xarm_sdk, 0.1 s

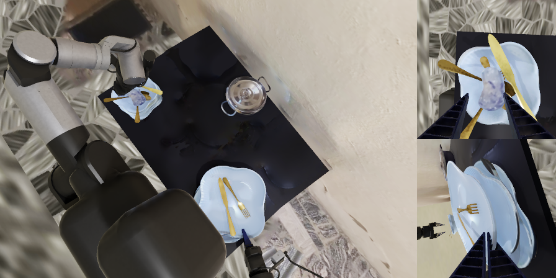R 207 -170 85, 41 75 -51, -24 -45 -86, 5. L 198 535 143, -16 33 -93, 99 9 -14, 57. Camera 164 -13 1098, 15 19 -97, 78 -62 0
right.set_servo_cartesian([207.2, -170.0, 84.7, -120.6, -0.5, -28.5])
right.set_gripper_position(41)
left.set_servo_cartesian([197.7, 535.2, 143.5, -171.3, -19.9, 92.1])
left.set_gripper_position(472)

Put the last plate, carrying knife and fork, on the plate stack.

right.set_servo_cartesian([199.0, -170.3, 81.7, -120.9, -0.2, -28.5])
right.set_gripper_position(0)
left.set_servo_cartesian([197.4, 535.5, 143.6, -171.3, -19.8, 92.1])
left.set_gripper_position(464)
